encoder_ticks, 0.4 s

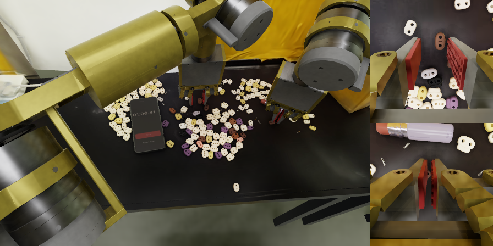R joints -44 108 -153 62 20 -101 -88, 532 -128 26, 17 -14 -97, -49 -87 4, 5. L joints -145 -112 149 -41 -29 81 -56, 596 74 26, 18 -5 -98, 2 -100 5, 28. Camera 207 141 559, 51 -5 -86, -5 -100 2
1544,3278,308,2752,2277,900,1043,5,399,774,3748,1585,1714,2969,1414,28

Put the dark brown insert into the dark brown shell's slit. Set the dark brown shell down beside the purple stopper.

1558,3260,274,2761,2312,913,689,34,402,776,3749,1577,1714,2974,1413,29
